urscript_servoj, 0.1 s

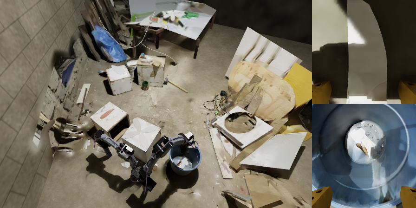R joints -14 122 86 -43 7 32, 420 -407 400, 16 -17 -97, -73 -68 0, 70. L joints -81 186 107 -11 0 35, 60 -109 12, 0 -1 -100, -90 44 0, 69. Camera -231 -598 1770, 51 41 -76, 63 -77 0
servoj([-0.2451, 2.1315, 1.4994, -0.7475, 0.1262, 0.5608]) # right
rq_move(62) # right
servoj([-1.4200, 3.2385, 1.8697, -0.1929, 0.0059, 0.6033]) # left
rq_move(67) # left

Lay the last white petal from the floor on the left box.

servoj([-1.4153, 3.2325, 1.8491, -0.1887, 0.0027, 0.6080]) # left
rq_move(91) # left
